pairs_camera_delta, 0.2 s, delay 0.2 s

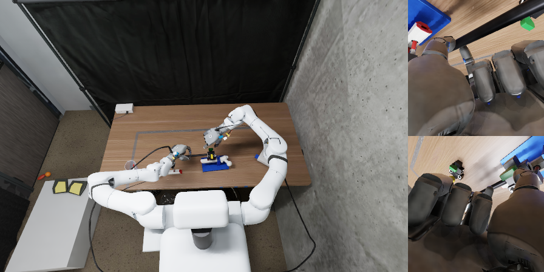R 45 64 1391, -2 30 95, 99 -10 6, 40, tips -65 -137 233, -61 -187 234, -30 -144 134, -9 -147 131, 10 -154 123. L -90 133 1433, 40 46 79, -9 -84 53, 9, tips -56 158 220, -56 177 222, -30 153 127, -9 155 123, 10 161 115. Camera 1392, -1 -54 -84

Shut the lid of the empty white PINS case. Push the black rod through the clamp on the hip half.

R: position x=+0 y=+0 z=+0 grip=+3 thumb thumb_x=+0 thumb_y=+0 thumb_z=+0 index index_x=+0 index_y=+0 index_z=+0 | L: position x=+10 y=-2 z=+1 rotation rx=+0.1 ry=+0.0 rz=+0.0 grip=-9 thumb thumb_x=+0 thumb_y=+0 thumb_z=+0
